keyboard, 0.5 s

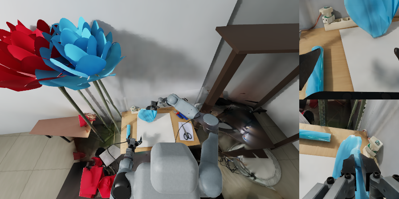R -39 999 704, -79 61 10, -9 -28 96, 10. L -136 1108 487, 15 29 95, 99 2 -16, 101. Camera 1249, -1 77 64, 100 1 0

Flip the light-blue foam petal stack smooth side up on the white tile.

R> d37 f21 s57 i10 q8 l1 x10
